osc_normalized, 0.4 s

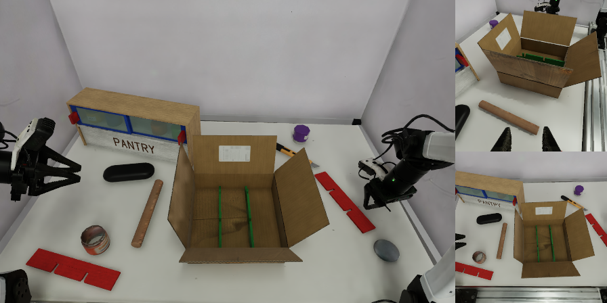R 314 -438 52, 14 8 -99, -35 93 3, 63. L 187 282 275, 30 -86 -42, -94 -34 1, 29. Camera -183 -18 678, 74 0 -67, 2 -100 2

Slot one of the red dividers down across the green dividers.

[-0.126, 0.096, 0.022, -0.058, 0.106, 0.040, -0.34, 0.002, 0.000, 0.000, 0.000, 0.000, 0.000, 0.37]
